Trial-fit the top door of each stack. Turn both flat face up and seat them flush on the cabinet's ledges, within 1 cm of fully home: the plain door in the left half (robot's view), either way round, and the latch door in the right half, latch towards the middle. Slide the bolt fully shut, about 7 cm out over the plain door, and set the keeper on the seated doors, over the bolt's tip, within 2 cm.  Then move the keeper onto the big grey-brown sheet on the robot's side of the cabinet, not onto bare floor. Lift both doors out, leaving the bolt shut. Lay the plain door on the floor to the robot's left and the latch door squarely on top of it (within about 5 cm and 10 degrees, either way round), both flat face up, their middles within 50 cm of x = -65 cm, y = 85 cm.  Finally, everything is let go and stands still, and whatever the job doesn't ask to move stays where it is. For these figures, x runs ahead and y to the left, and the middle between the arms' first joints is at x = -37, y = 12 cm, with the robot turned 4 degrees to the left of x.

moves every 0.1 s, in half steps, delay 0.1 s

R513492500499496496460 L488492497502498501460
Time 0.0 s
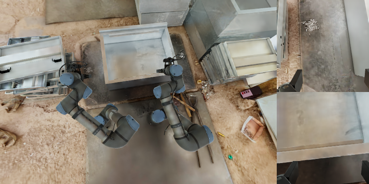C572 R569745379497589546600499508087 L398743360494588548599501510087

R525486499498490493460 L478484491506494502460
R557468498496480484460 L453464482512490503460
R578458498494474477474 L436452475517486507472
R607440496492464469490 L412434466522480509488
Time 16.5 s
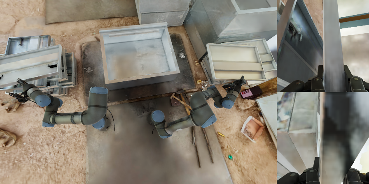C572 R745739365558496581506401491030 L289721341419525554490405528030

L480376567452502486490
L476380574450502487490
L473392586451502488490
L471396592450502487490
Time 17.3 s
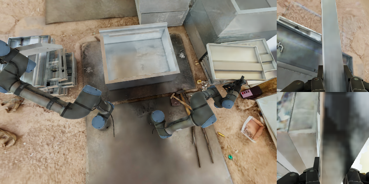C572 R745739365558496581506401491030 L283678368428564527479442579030

L586428521461524497490
L607438512466528501490
L633466507472534502490
L642468506476536503490
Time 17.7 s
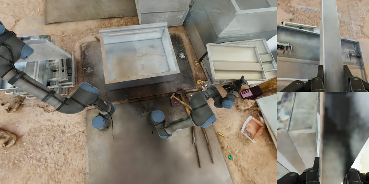C572 R745739365558496581506401491030 L299666373432571521491464593030

L650482506479538502490
L648484508479538502490
L648486508479538502490
L647486509479538502490
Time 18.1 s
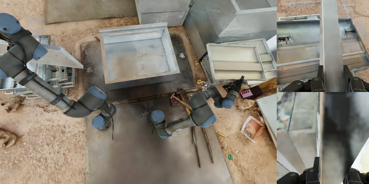C572 R745739365558496581506401491030 L326662374437573527514477596030

L645490517480536503490
L645492525482536503490
L640496541486536506490
L637500552488536507490
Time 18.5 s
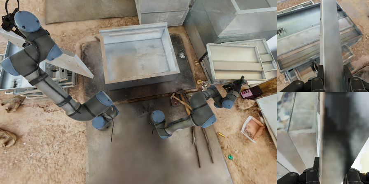C572 R745739365558496581506401491030 L353660378443576531537490592030

L634502562490534505490
L634504564492534506490
L632506568492534506490
L632508568491534508490
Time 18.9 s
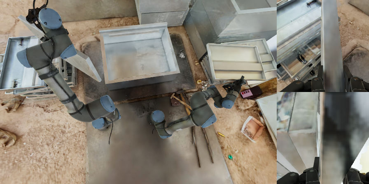C572 R745739365558496581506401491030 L378661388448576539557497582030

L632508568492532506490
L632512568493532504490
L629522567498526501490
L626532568500520500490
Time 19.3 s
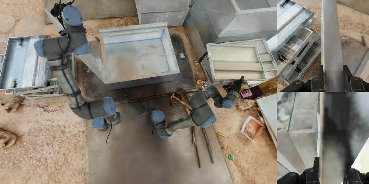C572 R745739365558496581506401491030 L402662401454576546573503569030

L622546569505512497490
L621556571508510494490
L618562568510506493490
L618562568511506491490
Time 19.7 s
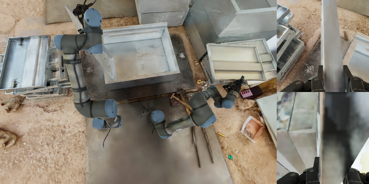C572 R745739365558496581506401491030 L425671413460575552578499562030

L618560568511506491490
L620562568511506491490
L609556563510504493490
L595550555508504494490
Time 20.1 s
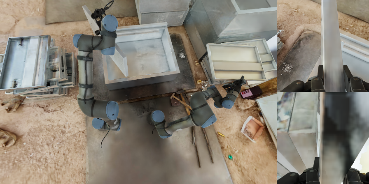C572 R745739365558496581506401491030 L447682425466574559580490559030

L564536539506504495490
L546526528
L521512514
L510506507
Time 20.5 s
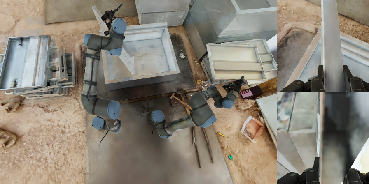C572 R745739365558496581506401491030 L458688431470573562581486557030

hold
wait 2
R500492500498500501490 L499506502
R500484500494500500490 L501512502
R500462500486500498490 L503528503
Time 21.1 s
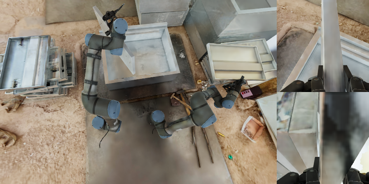C572 R745739365558497582507401492030 L459689432469573562581486557030

R502444501480498496490 L505534504501500502490
R502426501474498497490 L505544506498502506490
R502418499471498498490 L504542507498506508490
R498414493470500497490 L500532508495516509490
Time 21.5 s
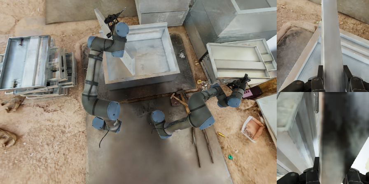C572 R745729366557508582506400505030 L460696433468572561582488556030

R495414488470502497490 L497520510497522510490
R489416480470504497490 L491506510497528512490
R489416474470504497490 L490500512497532512490
R485418466470504497490 L488496511494534513490
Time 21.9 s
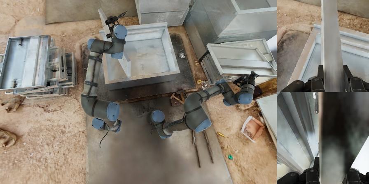C572 R745715363558523578505403525029 L459700435473572564590495544030

R483418466468506497490 L490496512494534513490
R480422463468508497490 L507500512495530517490
R478422462468508497490 L525502514494526521490
R477424458467508499490 L561510518493516531490
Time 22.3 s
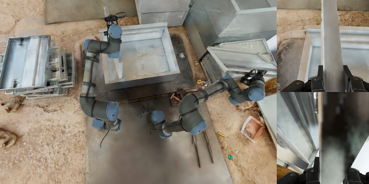C572 R742701357561537569505410544029 L459699437479572566597505525030

R477424458466508501490 L581516522491508539490
R477424458464508502490 L605530524490502547490
R476424460464508502490 L610538524490498549490
R479428465466508503490 L614554523489496551490
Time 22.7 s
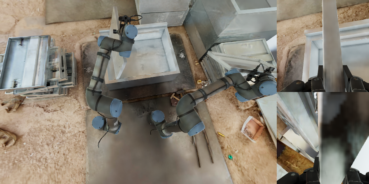C572 R738688350564552556509422562029 L474703441465569564593530519030

R482436468468508501490 L610562524490496549490
R488456478477506502490 L601580525489498551490
R492472485483504501490 L595590525490498549490
R498488493493502502490 L581604522490496549490
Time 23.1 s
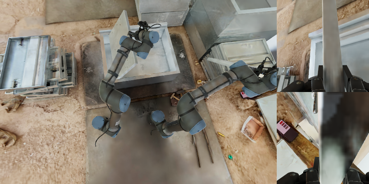C572 R735677344566562543513435575030 L494713445443557559579559519029

R501496498 L573608521491496545490
R500502500 L555616518490498541490
L547616516492498535490
L532616513494498527490
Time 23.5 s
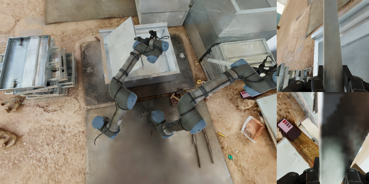C572 R735676344566563541513437576030 L506732449428542555559579516029

L526616512495498524490
L518608509495500517490
L516608509496500515490
L510600509497500512490
